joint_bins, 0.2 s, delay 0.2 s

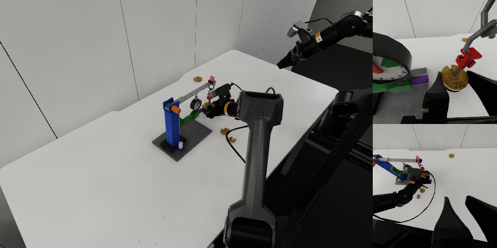R joints 11 46 -41 0 49 5, 230 -256 281, 64 15 -76, 12 -99 -9, 36. L joints -58 142 -90 -81 -41 48, 418 -96 65, 86 -12 -49, -14 -99 1, 58. Camera -30 517 686, 50 -52 -69, -72 -69 0

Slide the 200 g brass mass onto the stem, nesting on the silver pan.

128 128 128 128 128 128 93 128 130 128 130 127 125 44
